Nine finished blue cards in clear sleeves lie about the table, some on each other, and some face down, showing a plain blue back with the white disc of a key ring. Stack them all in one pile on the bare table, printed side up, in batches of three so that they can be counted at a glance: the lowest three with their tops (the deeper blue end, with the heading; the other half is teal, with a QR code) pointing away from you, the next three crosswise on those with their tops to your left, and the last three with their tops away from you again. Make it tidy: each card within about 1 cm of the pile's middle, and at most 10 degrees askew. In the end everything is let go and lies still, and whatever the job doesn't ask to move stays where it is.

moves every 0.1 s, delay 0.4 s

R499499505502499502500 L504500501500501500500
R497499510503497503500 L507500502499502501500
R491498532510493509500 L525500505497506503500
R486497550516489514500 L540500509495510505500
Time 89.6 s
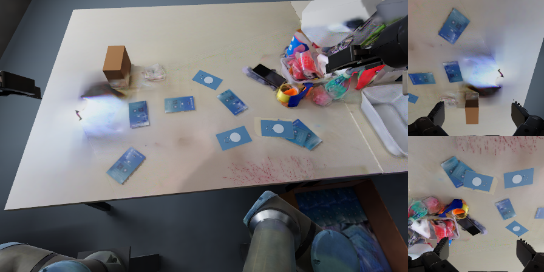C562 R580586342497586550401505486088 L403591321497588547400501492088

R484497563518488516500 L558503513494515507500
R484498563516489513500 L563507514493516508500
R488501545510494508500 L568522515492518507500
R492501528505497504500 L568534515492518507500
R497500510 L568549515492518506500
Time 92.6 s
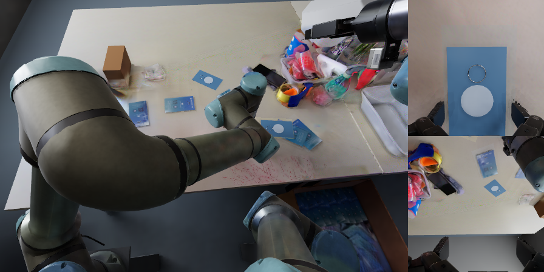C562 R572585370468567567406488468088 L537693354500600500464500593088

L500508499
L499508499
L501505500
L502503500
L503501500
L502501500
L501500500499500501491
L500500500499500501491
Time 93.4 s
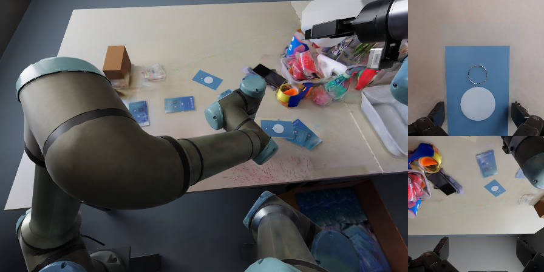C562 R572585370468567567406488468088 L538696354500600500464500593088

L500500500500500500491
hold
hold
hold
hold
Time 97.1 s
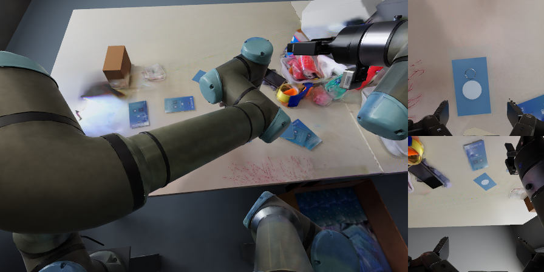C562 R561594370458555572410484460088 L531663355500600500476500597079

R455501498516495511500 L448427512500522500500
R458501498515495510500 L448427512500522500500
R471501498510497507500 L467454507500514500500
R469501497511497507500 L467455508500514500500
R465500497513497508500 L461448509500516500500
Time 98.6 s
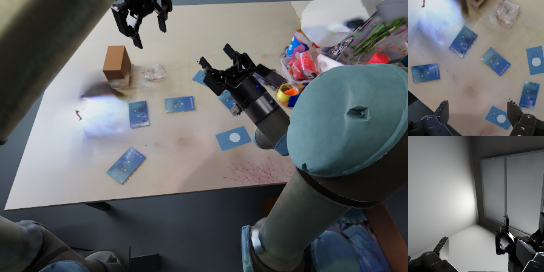C562 R502594365437470571428490432088 L465591368500600500567500574079

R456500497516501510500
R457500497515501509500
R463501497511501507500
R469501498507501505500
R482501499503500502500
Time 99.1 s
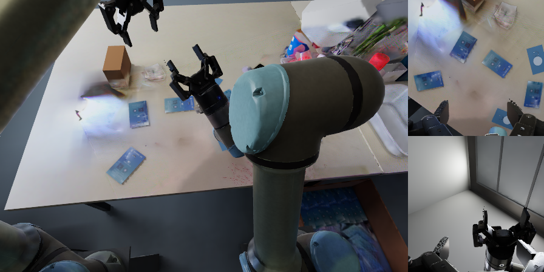C562 R482593363444442559429497429088 L461591369500600500571500570079

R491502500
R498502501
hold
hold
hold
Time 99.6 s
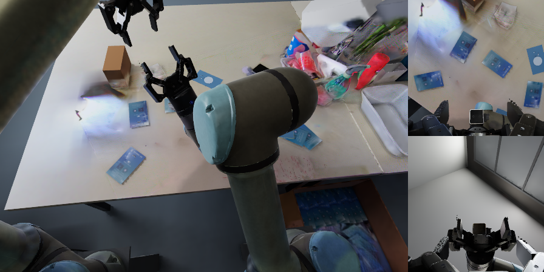C562 R468593362451429550429500430088 L461591369500600500571500570079

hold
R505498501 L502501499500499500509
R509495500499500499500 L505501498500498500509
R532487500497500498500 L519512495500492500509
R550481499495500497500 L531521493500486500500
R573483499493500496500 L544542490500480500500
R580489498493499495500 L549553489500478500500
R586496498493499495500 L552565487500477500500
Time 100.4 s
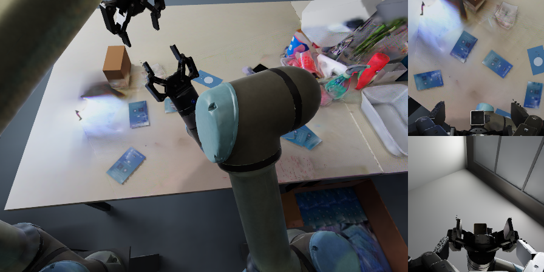C562 R470592362450430551429500430088 L462592369500600500569500572087

R586498498493499495500 L552566487500477500500
R586499498492500495500 L552569487500477500500
R586499499492500495500 L553568488500476500500
R585500498492500495500 L553569488500476500500
R585501498492500495500 L552569487500476500500
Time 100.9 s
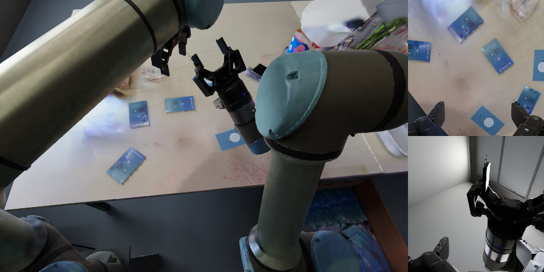C562 R504587363444440558430497429088 L482613365500600500543500590088

R586500498492500495500 L552569487500477500500
R586500499492500495500 L552568487500477500500
R579500499493500496500 L552569488500477500500
R572501499495501497500 L552569487499477500500
R549500499498500498500 L549569488499480500500
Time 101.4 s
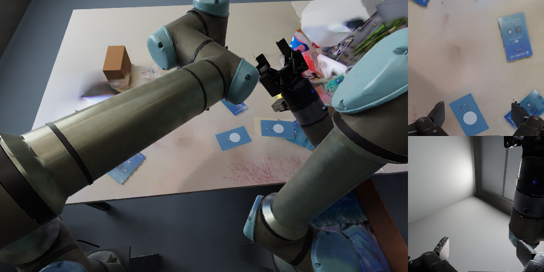C562 R544587363440453564429494429088 L506645360500600500506500600088

R530500499 L547569488500483500500
R510500500 L534560491500490500500
R504500500 L522554492500495500500
L509531496
L506514497
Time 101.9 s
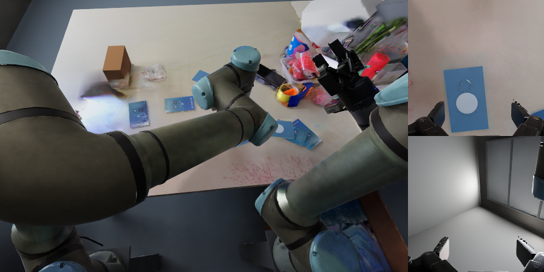C562 R575587364438461568429492430088 L530677356500600500471500596088

L503500499
L502500499
hold
hold
hold
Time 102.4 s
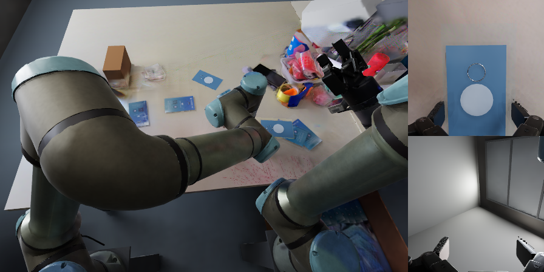C562 R577587364438461568429492430088 L537693354500600500465500593088

L501503499
L502505500
L503507500
L503507500
L501504500
L499501500
L498500499
L498499499
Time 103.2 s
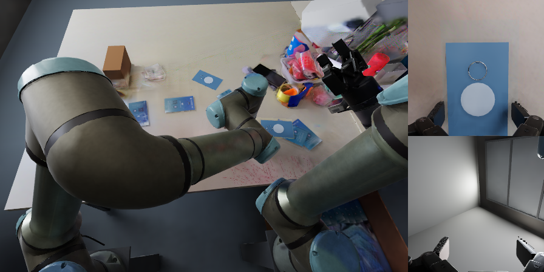C562 R577587364437461568429492430088 L538695354500600500465500593088

L499498500500500500491
L499498500500500500491
L500498501500500500491
L500500500
L500500500
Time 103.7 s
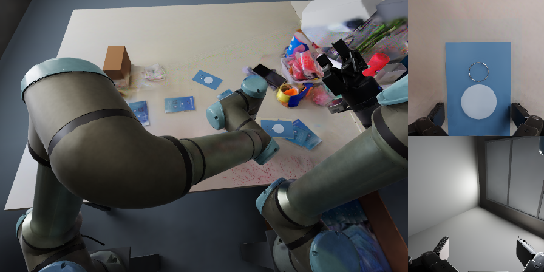C562 R577587364437461568429492430088 L538696353500600500465500593088

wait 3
L499498500
L499497500
L499494500
L500491500
L501492500
L501495501
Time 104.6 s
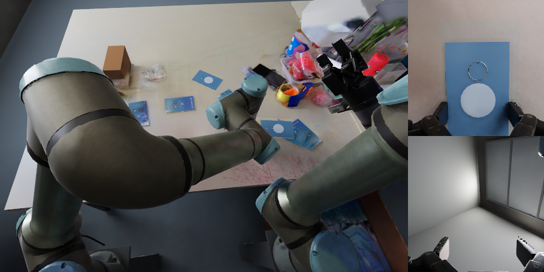C562 R577587364437461568429492430088 L538696354500600500465500593080

L501497501
L500498500
hold
hold
L501498501
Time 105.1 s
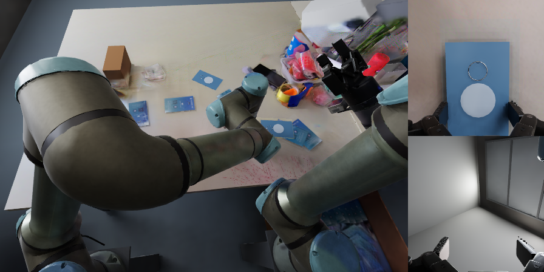C562 R577587364437461568429492430088 L538694353499600499465500593080

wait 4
L499496500
L499492500
L499473500
L500457501
R493505500 L492438503500504500500
R486510500501500501500 L484432504500507500500
R467516500503500502500 L468427508500514500500
